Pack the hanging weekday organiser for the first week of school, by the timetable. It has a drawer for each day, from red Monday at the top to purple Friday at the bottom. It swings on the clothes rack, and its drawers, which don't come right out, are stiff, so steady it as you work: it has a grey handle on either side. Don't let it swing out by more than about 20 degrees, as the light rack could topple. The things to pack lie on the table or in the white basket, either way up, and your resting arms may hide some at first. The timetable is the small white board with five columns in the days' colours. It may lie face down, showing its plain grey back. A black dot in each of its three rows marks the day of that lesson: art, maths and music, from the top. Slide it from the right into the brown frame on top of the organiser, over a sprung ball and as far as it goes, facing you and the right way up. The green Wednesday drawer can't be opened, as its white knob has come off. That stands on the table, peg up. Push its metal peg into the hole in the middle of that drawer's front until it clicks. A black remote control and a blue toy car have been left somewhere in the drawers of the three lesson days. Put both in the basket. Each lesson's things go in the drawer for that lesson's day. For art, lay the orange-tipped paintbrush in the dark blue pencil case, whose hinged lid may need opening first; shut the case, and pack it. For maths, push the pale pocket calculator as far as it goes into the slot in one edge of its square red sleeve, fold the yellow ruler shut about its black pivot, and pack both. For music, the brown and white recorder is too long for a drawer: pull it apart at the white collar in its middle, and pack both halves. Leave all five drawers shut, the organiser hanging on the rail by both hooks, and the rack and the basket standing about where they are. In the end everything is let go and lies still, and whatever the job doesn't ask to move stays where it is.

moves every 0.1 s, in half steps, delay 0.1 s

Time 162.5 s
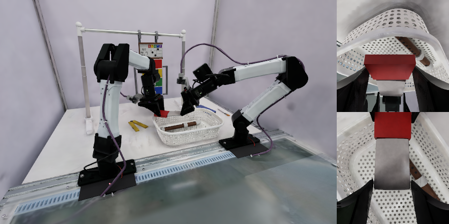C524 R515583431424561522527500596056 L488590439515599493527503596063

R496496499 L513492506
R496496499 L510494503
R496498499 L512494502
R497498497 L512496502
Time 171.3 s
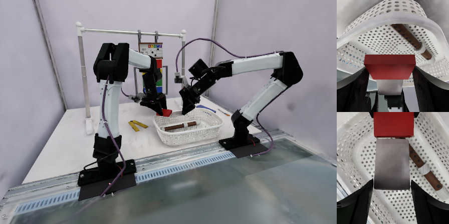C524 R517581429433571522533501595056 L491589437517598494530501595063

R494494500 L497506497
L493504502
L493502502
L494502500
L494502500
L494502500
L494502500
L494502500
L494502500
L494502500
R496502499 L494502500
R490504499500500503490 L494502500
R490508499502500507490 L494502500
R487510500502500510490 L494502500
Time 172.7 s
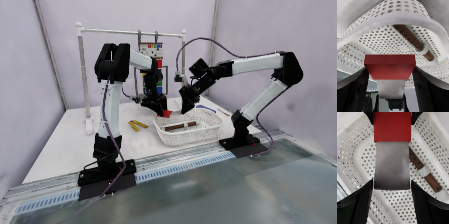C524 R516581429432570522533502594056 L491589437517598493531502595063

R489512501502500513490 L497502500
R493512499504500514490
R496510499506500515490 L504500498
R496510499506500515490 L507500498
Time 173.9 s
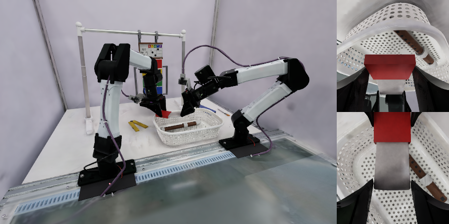C524 R515584429422557524532503595056 L490590437514599493530503595063

R495510503507502516490 L507498498
R495508503507502514490 L507498498
R495508503507502514490 L507498498
R495508503507502514490 L505498497
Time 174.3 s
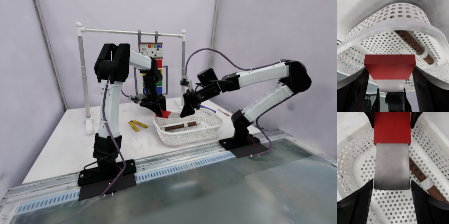C524 R515585429419552525531503595056 L490590437514599493530503595063

R495510503507502516490 L504498498
R493510505507502516490 L504498498
R490508505507502514490 L504498498
R489508507505502510490
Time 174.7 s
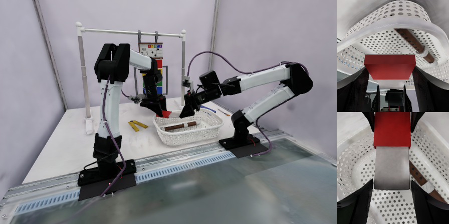C524 R513585429415545526531503595056 L492589436519598491530503595063

R493512505 L490502505505500507490
R496514505 L488504505504500508490
R496512502 L488504505504500508490
R497512500 L489504504505500507490
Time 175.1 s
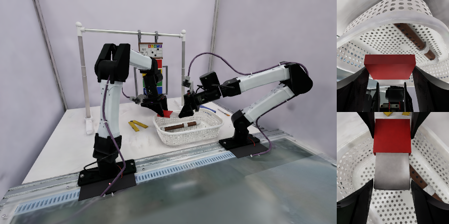C524 R513586430414544526531504595056 L492589436518598491530503595063

R497510500 L489502504503500505490
R499510502 L489502504503500505490
R500508503 L492500504503500505490
R500506503 L493500502
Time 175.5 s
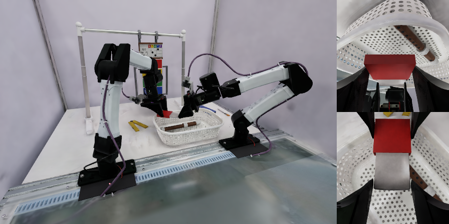C524 R512586430414543526531504595056 L491589437517598492530503595063

R502506501 L493500502
R503504503 L496500502
R503504500 L496498502
R503502500
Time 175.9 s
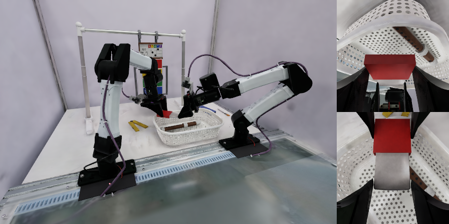C524 R512587430414543527532503595056 L491590437517598493530502595063

R503504500
R503502500
hold
R503504500
R503504500
hold
R496502502
R489502501502500501490
R482500503
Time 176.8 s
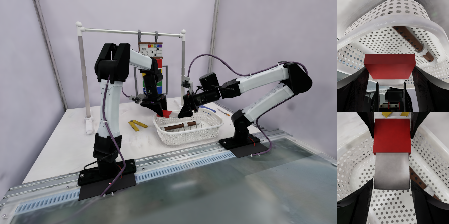C524 R512587430414543528532503595056 L491590437516598493530502595063

R478500505502500504490
R469496508 L503496497
R463494510 L505496497
R467492508 L512494495498500493490
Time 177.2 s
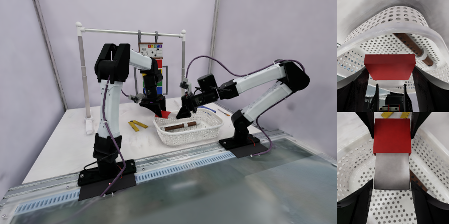C524 R509588431414543528532502595056 L488591438511599495531502595063

R465488510 L519492493496500489490
R467484508 L522492492496500489490
R469488508 L507496498
R478492505
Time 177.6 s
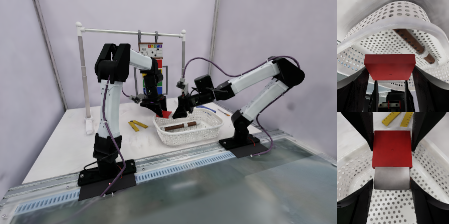C524 R505587432413540529532502595056 L491590437515599493531502595063

R481494504
R482494506
R478494508
R476494506
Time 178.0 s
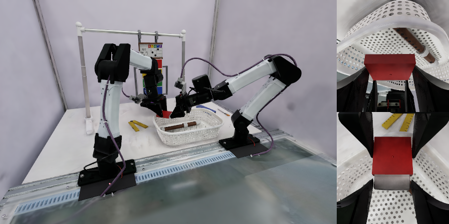C524 R503587433413540529532502595056 L490590437515599493531502595063

R478494508
R484492507 L507496501
R488492505 L510496501
R489490504 L513496500
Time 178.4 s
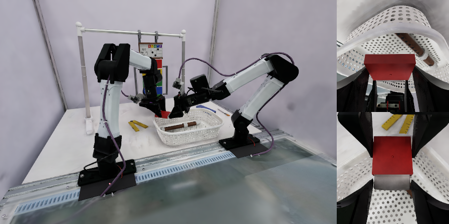C524 R501588433413541529532502595056 L489590437513599493530503595063

R489490504 L513496500
R489490504 L513496500
R490490502 L514496499
R490490502 L515496497500502494490
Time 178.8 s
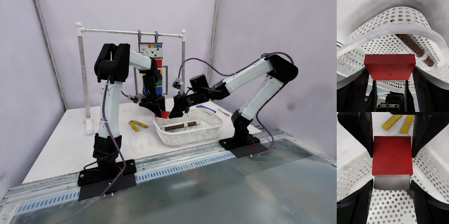C524 R501588433413541529532502595056 L489590437513599493530503595063

R492490504 L515496497500502494490
R493490502 L515496497500502494490
R493490502 L515496497500502494490
R492490501 L515496497500502494490
R492490501 L515496497500502494490
R493490502 L514496496500502494490
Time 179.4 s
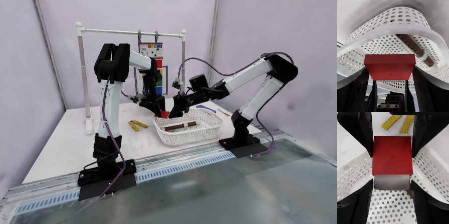C524 R501588433414542528532502595056 L489590437513599493530503595063

R493490502 L514496496500502494490
R493490502 L514496496500502494490
R493490502499498502518 L514496496500502494490
R493490502499498502518 L514496496500502494490
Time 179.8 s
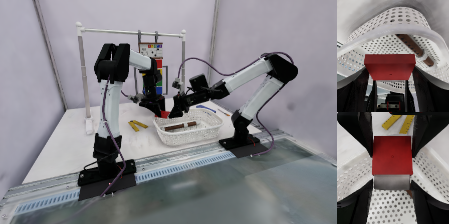C524 R501588433414542528532502595056 L489590437513599493530503595063

R493490502499498502518 L514496496500502494490
R501506496 L496500505
R512532489498496487500 L477506515506498508490
R516540490497496485500 L473506516507498511490
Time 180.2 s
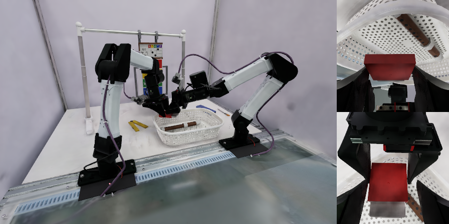C524 R498582435411535530533503594073 L494589435520597490532503595063

R516538490497496485500 L474506515507498511490
R534532484496498486500 L478506510505498510490
R551524480498498487500 L486504507502500507490
R565514476498500490500 L492504504
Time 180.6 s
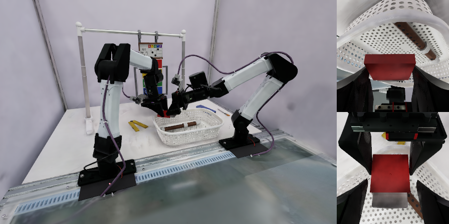C524 R500584434413539529532502595073 L492589436517598492531502595063

R572502477498502493500 L497502500
R554506480498500493500
R536520486498500490500
R522534492496502489500 L479486485500504500490
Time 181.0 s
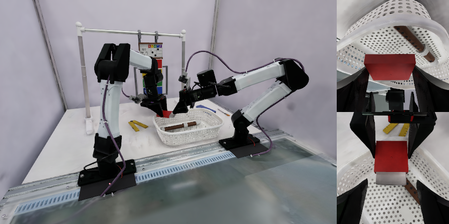C524 R507580432411537528531502595073 L491589437516598493531502595063

R516536493496502489500 L459472471500508500490
R512528495498502493500 L438460455500510500490
R510522495500502494500 L447468455497508500490
R508518496 L438480450495514503490
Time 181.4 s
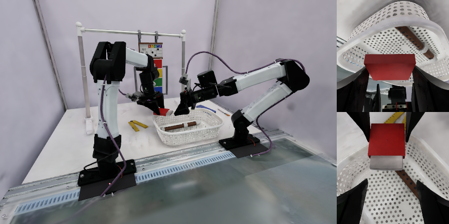C524 R509583431413540528531502595073 L485584435517598497532498595063

R504508498 L431492452492518504490
L415498449490522505490
L433498459492518504490
R500496500 L433504464493524505490
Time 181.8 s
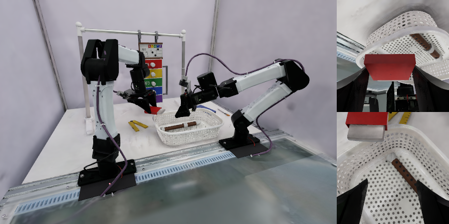C524 R509585431414542529532501595073 L473581431516599496536498593063

L431514470495530503490
R498496499 L414524474492532504490
L430522477492526504490
L433522480495530503490
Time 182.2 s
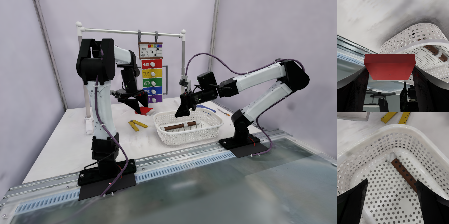C524 R509585431414542529532501595073 L462582430514599495544498590063

L434528478493534502490
L422536478493536502490
L435532484493526502490
L452554488493526502490
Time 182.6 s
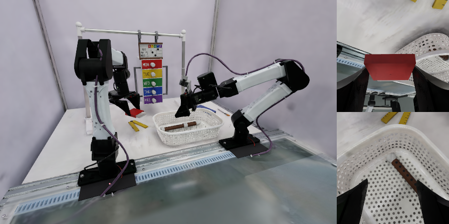C524 R509585431414542529532501595073 L451584429512599494554498584063

L468576494494526500490
L469598497493526499490
L471610504494520500490
L480608512497516500490
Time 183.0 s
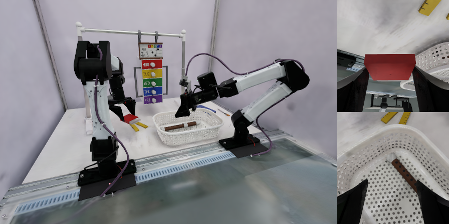C524 R509585431414542529532501595073 L446594427512599490562500578063

L490598512500514500490
L495578512500512500490
L495568509500508500490
L496560505
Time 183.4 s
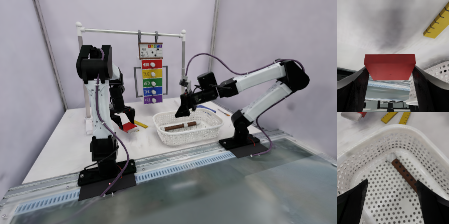C524 R509585431414542529532501595073 L445605429511599492566499575063

L498556499
L500552494494502500490
L500546494493502499490
L500538494493502499490
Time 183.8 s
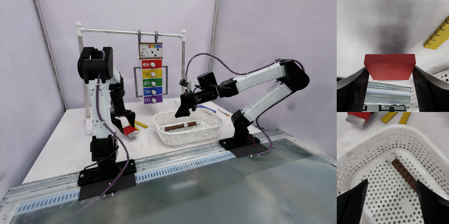C524 R509585431414542529532501595073 L445610430511599492567499575063

L501536493493502499490
L501536490493502499490
L502540486493502499490
L502540486490502499490
